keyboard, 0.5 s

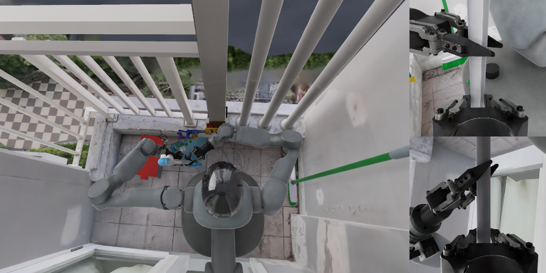R -198 1331 208, -80 15 -59, 60 12 -79, 23. L -175 1436 230, 80 55 -23, -36 15 -92, 23. Camera 1834, -6 96 27, 100 7 0

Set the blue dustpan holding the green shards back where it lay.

R> s1 z29 L> a1 x23
